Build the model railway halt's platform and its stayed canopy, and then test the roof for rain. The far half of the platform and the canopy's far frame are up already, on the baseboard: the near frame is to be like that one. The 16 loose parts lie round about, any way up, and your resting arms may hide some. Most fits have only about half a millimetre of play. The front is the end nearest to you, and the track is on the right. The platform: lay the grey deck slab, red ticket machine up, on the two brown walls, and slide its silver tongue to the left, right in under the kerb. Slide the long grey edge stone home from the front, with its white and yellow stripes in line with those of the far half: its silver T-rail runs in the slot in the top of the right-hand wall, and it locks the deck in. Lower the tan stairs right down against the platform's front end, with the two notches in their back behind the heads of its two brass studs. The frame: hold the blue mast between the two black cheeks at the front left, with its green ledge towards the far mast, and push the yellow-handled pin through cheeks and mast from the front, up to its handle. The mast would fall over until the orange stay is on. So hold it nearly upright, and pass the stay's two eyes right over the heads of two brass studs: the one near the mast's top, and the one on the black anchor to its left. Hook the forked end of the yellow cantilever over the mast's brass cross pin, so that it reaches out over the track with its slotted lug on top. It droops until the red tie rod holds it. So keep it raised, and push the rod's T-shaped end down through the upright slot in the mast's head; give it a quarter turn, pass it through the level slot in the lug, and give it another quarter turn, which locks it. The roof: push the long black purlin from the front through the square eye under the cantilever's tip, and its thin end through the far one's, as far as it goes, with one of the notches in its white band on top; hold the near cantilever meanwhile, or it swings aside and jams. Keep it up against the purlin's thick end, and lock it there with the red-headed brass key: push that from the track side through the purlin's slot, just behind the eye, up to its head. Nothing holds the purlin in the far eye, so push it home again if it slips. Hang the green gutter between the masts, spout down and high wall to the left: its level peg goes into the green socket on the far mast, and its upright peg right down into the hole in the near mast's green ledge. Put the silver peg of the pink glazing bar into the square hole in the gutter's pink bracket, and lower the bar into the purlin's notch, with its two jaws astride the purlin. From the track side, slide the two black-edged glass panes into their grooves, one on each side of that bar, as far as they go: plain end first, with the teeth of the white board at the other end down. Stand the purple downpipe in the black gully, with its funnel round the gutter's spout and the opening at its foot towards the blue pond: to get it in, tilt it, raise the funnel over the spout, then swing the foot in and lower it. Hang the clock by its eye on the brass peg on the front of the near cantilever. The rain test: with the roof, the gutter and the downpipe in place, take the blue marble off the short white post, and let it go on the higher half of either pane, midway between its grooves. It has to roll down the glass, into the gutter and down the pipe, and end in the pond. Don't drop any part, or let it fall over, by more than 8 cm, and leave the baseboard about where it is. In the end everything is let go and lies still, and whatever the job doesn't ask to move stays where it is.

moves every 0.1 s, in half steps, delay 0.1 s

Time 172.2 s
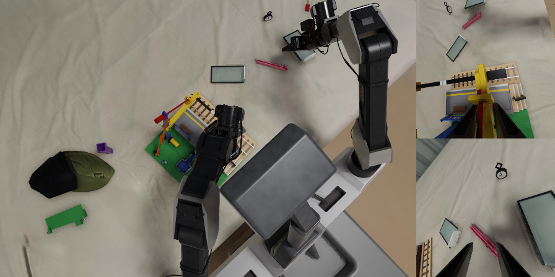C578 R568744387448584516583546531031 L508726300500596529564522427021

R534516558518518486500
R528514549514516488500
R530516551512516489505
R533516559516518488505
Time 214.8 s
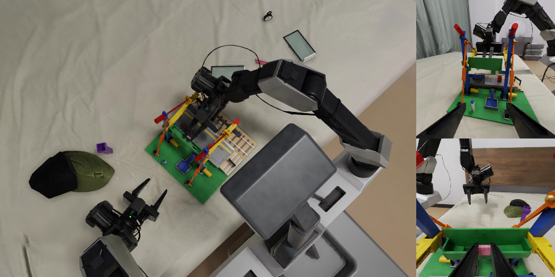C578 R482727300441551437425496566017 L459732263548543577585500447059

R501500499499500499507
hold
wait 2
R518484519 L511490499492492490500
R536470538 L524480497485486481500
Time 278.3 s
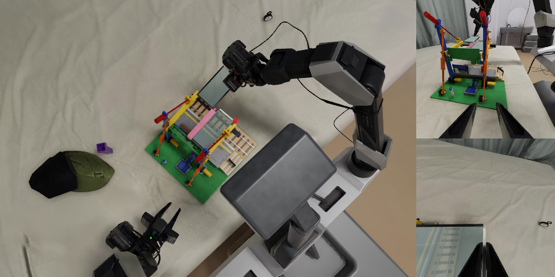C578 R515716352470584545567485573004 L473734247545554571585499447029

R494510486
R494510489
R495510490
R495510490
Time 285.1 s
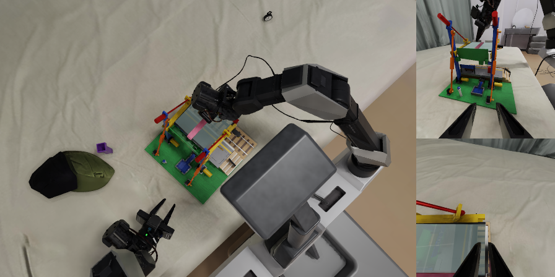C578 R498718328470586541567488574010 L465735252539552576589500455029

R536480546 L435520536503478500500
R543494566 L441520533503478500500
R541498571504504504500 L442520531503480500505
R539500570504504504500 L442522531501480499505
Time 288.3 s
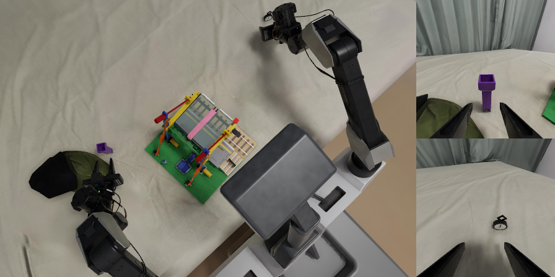C578 R553752416473570567593502536054 L410748284482542589598500520040

R519510533509506502500
R517512526506506500500
R514508523506504500500
R510502519506504500500
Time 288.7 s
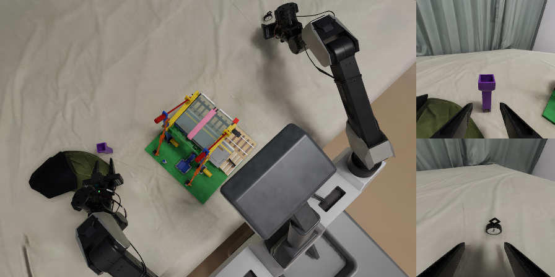C578 R555754421474567570594501534054 L410748284482542589598500520040

R511502518506504500500
R508502518504504501500
R510502519504504501500
R511502518506504500500
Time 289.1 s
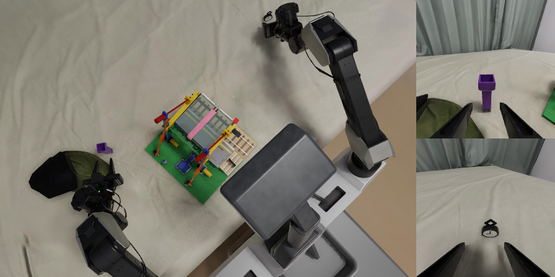C578 R556756423475566571595501532054 L410748284482542589598500520040

R508498512
R505496507
R502492507
R502492507
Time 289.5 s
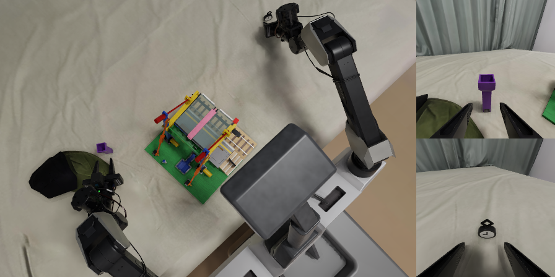C578 R557757424475565572595501532054 L410748284482542589598500520040

R502492507
R502492507
R500492506
R502494504
R501496501
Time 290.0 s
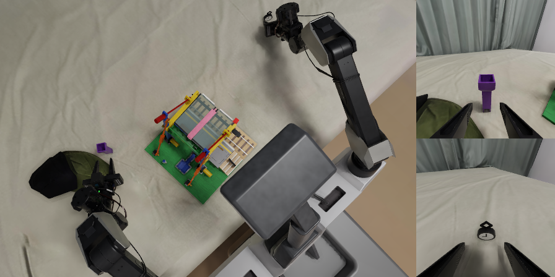C578 R557756424476564573595501531054 L410748284482542589598500520040

hold
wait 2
R496512513 L497508516
R493522523500502500500 L494516527500498500500
R494528522 L497518530
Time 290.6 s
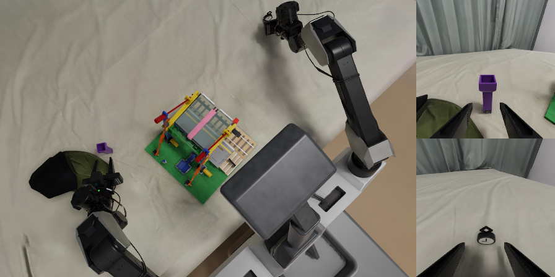C578 R556755428475562575595501531054 L408749287481542589598500521040

R499538510494504497500 L501520525
R499532507494502497500 L500516521
R497526506 L498512517
R499520504 L499510510
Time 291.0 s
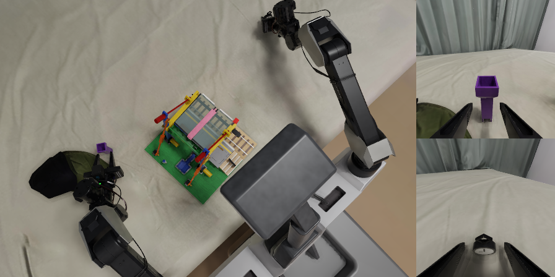C578 R556759431477562575596500529054 L408752291481542589598500521040

R500520503 L499508510
R497520503 L498508511
R499520504 L498510514
R499520501 L498508511
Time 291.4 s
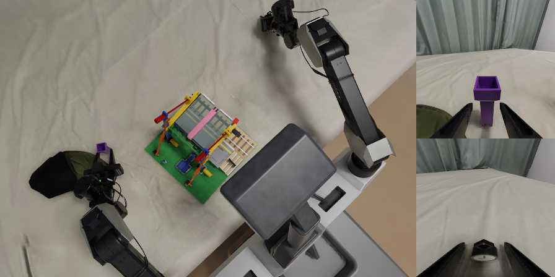C578 R555760433477562575596500529054 L408753293481542589598500521040

R500516497496500499460 L500508506500500500461
R503514494496500499460 L501504501500500500461
R503510494496500499460 L500502500500498500475
R503510494496500499468 L500502500500500500483
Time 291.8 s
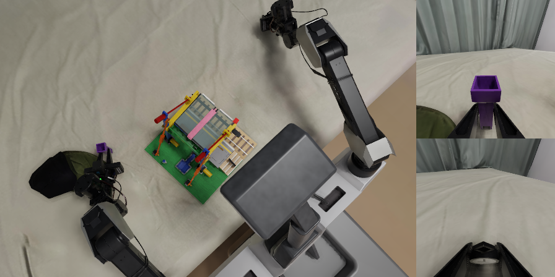C578 R555761434477562575596500529033 L408753294481542589598500521019

R503510494496500499468 L501500501500500500483
R503510494496500499468 L501502499500500500483
R501508496
R501508496
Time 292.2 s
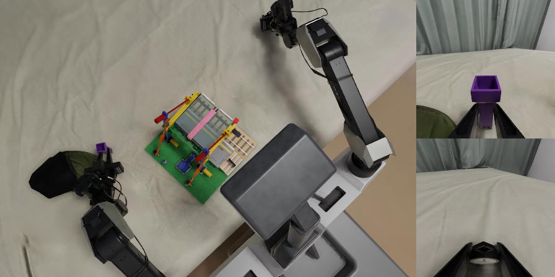C578 R555761434477563574596500529033 L408753294481542589598500521019

R501506496
R501506496
R501506496
R500506497
R500506497
R500504497
R501504499
R501504499
R501504499
R501504499
R501504499
hold
R501504499
R500468492 L507468501497502500490
R495434485500498500490 L513434501496504502490
R487432464501494499490 L529436504492512503490
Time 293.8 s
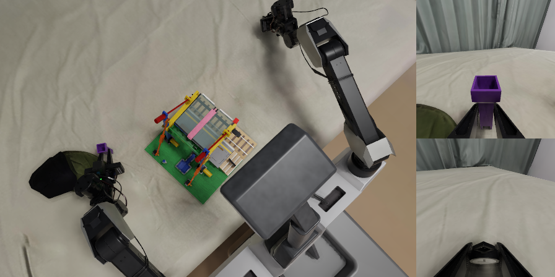C578 R556761431478566572596500529033 L409752293482545587598499521019

R475436453506490503490 L539450511490516508490
R463438445509488505490 L549470509488518505490
R469446472512490505490 L533484505493512502490
R472448472512492505490 L531484501493512502490
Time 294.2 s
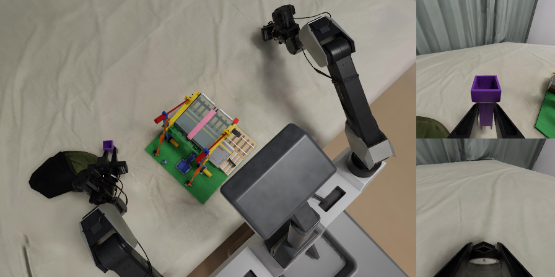C578 R554758418475570567594500535033 L417746294490552585599503510019

R474448460512490505490 L541486499490516505490
R471450442509488505490 L554484500488520505490
R474452472510492507490 L534484504495512503490
R474450472512492505490 L533484500495512503490
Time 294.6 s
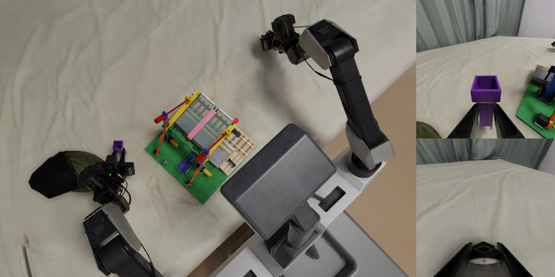C578 R552757408472571565592501539033 L424745293497558581600505500019

R475450459512490505490 L541490494489518503490
R473452441509488505490 L552488493487520502490
R474454472509492505490 L530484500496512502490
R476454473512494505490 L530486497497512503490
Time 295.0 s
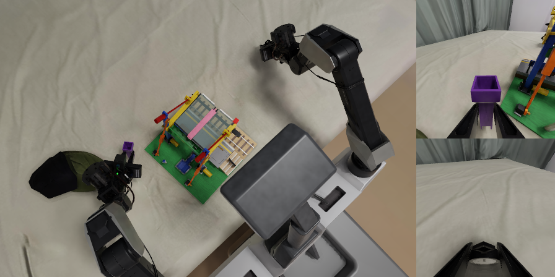C578 R550754397468571563590501544033 L432745291505564577599506489019

R478454459512492505490 L540492488492518503490
R474458439509488505490 L555494487487522502490
R477458469509492505490 L532488497496514502490
R477456471510492507490 L532488494496514502490
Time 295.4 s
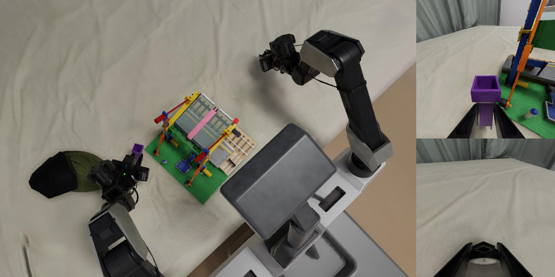C578 R548753384465572560587501549033 L441744289513569571597506476019

R478456459510492507490 L540494485493518502490
R476458440509490505490 L551494482492522500490
R477460469510492507490 L532492491496514502490
R477458469512492508490 L531494490496514502490
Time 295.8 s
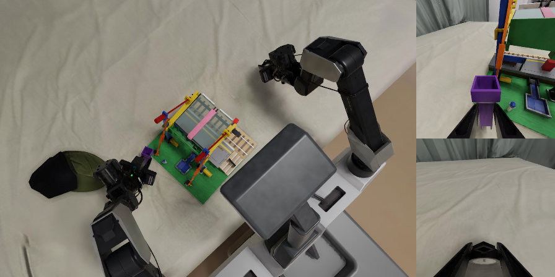C578 R547751373462573558584501554033 L448744286521573565593505464019

R477458457510492507490 L540496482495518503490
R473460438507490507490 L551498476492522500490
R476460467509492508490 L532494488497514500490
R477462469509492508490 L528494487497514500490
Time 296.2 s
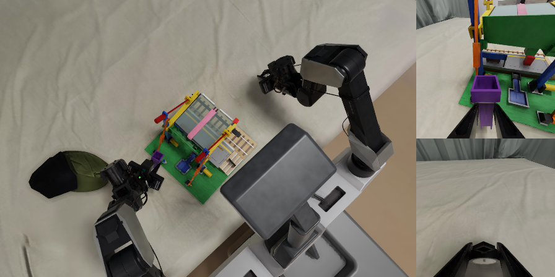C578 R546749364460573556582500558033 L455745282527576559589504454019

R477460457510492509490 L538498478494520500490
R473460438508490510490 L549500472493522499490
R475466464508494510490 L532496486497514500490
R474464466508492510490 L531498490497514500490
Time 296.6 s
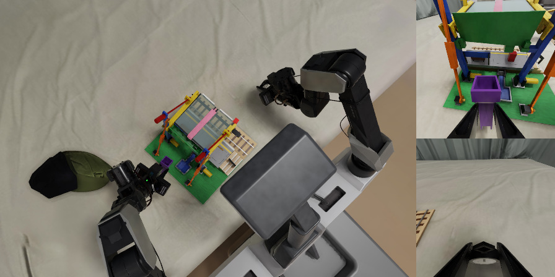C578 R544747351457573553578500563033 L463746277535579551582501442019

R474462455508492510490 L538500488497518500490
R470462438508490510490 L546504485494520500490
R473464465509492511490 L531502490497512500490
R472466462506492511490 L522502509
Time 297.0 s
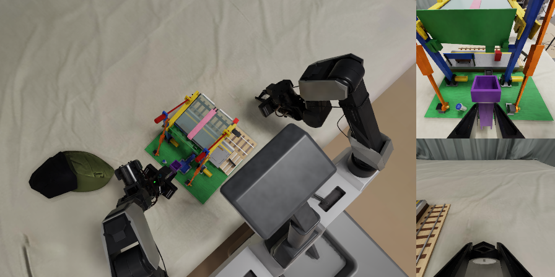C578 R542745341454572551574500567033 L470746275540580545575499434019

R472464453506492511490 L520504523
R466462437506488511490 L526506531
R471466463506494511490 L518506522
R468466461505492512490 L518506522
